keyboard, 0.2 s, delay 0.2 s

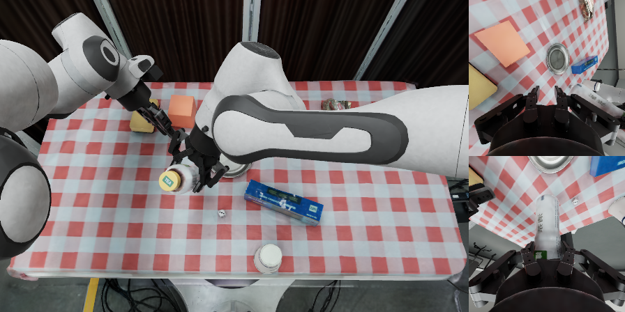R -106 659 251, -45 81 -37, 76 14 -64, 59. L -179 733 412, 48 83 -29, 63 -56 -54, 35. Camera 858, 0 91 42, 100 0 0

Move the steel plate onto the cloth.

R> d12 r14 w6 k9 j4 x40 L> d18 f21 w6 k3 q6 l2 x16
